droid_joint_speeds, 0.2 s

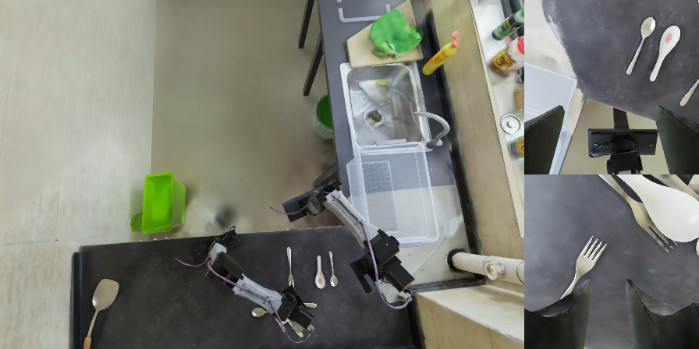R joints 33 104 79 -49 0 24, 299 -17 70, 22 14 -96, 17 -98 -11, 33. L joints 12 86 110 -87 5 9, 278 280 296, 47 0 -88, 3 -100 1, 87. Camera -5 -1 1348, -16 7 -99, 41 91 0

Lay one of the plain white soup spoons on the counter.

[-0.17, 0.18, 0.29, -0.18, -0.17, -0.84, 0.62, 0.00, 0.00, 0.00, 0.00, 0.00, 0.00, 0.00]
